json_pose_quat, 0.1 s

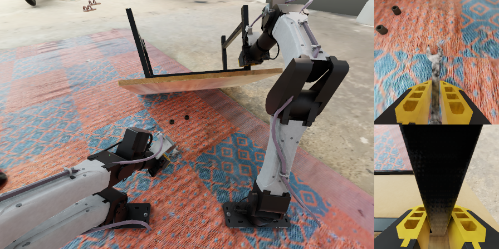R 531 -260 250, 58 8 -81, 14 -99 0, 21. L 189 85 31, 44 -49 -75, -76 -65 -3, 13. Camera -83 3 546, 66 -1 -75, -1 -100 0
{"right": {"position": [0.531, -0.260, 0.250], "rotation": [0.021, -0.949, -0.066, -0.308], "gripper": 0.021}, "left": {"position": [0.189, 0.085, 0.031], "rotation": [0.138, 0.846, -0.397, 0.328], "gripper": 0.013}}

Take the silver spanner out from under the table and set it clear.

{"right": {"gripper": 0.000}, "left": {"position": [0.175, 0.086, 0.014], "rotation": [0.149, 0.847, -0.410, 0.305], "gripper": 0.000}}
